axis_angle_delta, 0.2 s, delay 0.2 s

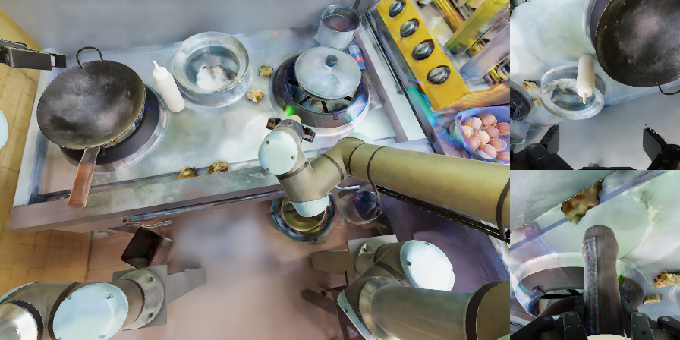R 438 -156 157, 63 -32 -71, 46 89 0, 41. L 498 380 427, 60 -30 -74, 45 89 0, 88. Camera 74 12 774, 35 -5 -94, -13 -99 0

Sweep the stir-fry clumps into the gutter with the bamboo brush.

right position: 6.1 2.5 0.5; rotation: 0.05 0.19 0.98 4.1; gripper: 0.1
left position: 0.0 0.0 0.0
